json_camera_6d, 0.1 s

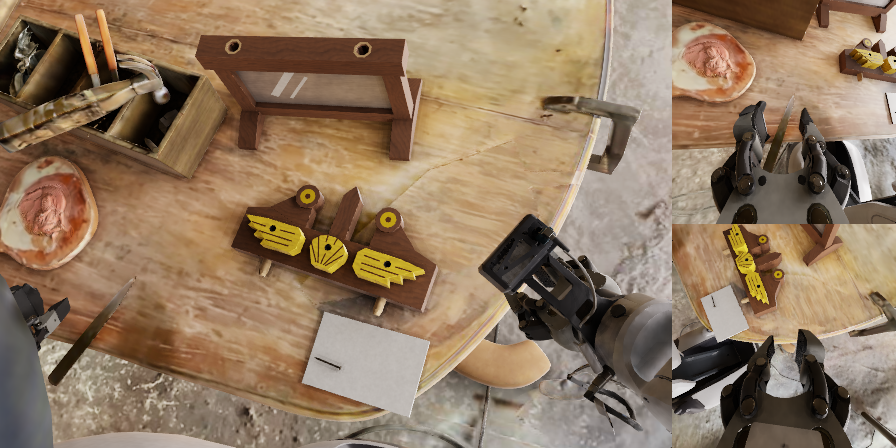R 199 59 698, -39 -25 89, 68 -73 9, 30. L -392 109 877, 46 -55 70, 87 14 -47, 43. Camera 851, -23 -33 -92
{"right": {"position": [0.199, 0.059, 0.698], "rotation": [-0.625, -0.637, -0.452, 0.677, -0.730, 0.094], "gripper": 0.030}, "left": {"position": [-0.392, 0.109, 0.877], "rotation": [-0.159, -0.825, -0.543, 0.874, 0.138, -0.466], "gripper": 0.043}}

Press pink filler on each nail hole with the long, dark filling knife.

{"right": {"position": [0.198, 0.059, 0.698], "rotation": [-0.624, -0.637, -0.452, 0.677, -0.730, 0.093], "gripper": 0.031}, "left": {"position": [-0.400, 0.138, 0.889], "rotation": [-0.084, -0.803, -0.589, 0.858, 0.243, -0.453], "gripper": 0.044}}
